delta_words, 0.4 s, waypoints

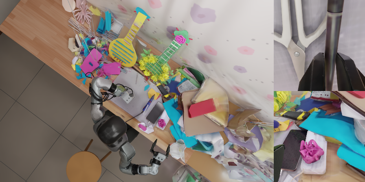R 165 1189 -249, 38 26 89, 91 6 -41, 82. L -122 1329 78, -8 99 -11, -68 -13 -72, 11. Camera 1373, 0 100 8, 100 0 0

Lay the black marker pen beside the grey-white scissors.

R right 0 tipaway 0 L left 31 up 3 near 22 tipnear 3 tipleft 5 close 11
